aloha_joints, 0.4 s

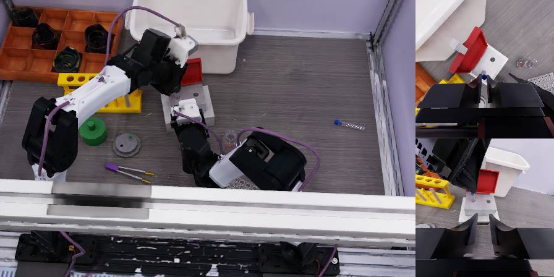R joints 54 110 42 63 47 -6, 359 -14 121, 99 14 -5, 14 -98 15, 29. L joints -31 111 92 -28 8 8, 423 28 155, 51 -47 -72, -67 -74 1, 11. Camera -391 -88 1284, 50 2 -87, 5 -100 0
[-0.550, 1.930, 1.609, -0.495, 0.137, 0.132, 0.13, 0.943, 1.922, 0.738, 1.107, 0.818, -0.108, 0.34]

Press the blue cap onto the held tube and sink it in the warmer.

[-0.548, 1.941, 1.504, -0.369, 0.140, 0.134, 0.00, 0.943, 1.922, 0.738, 1.107, 0.818, -0.108, 0.34]
